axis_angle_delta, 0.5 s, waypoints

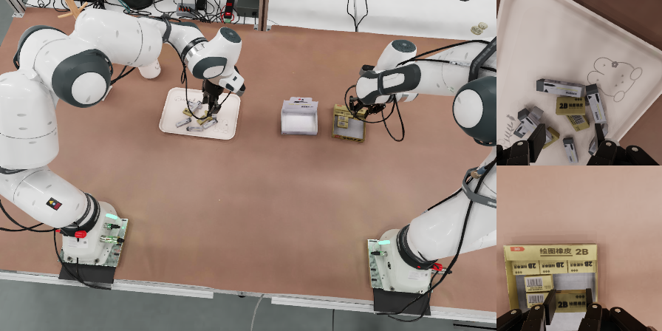R 505 -409 61, -2 -2 -100, -9 -100 2, 38. L 469 194 71, -13 28 -95, -90 -43 0, 58. Camera -210 -8 1085, 41 2 -91, 9 -100 2

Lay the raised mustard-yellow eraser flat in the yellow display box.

right position: 0.1 0.1 -2.9; rotation: 0.58 -0.41 0.70 1.2; gripper: 0.0
left position: 0.4 -0.1 -3.3; rotation: 0.03 -0.98 0.19 0.8; gripper: 5.8
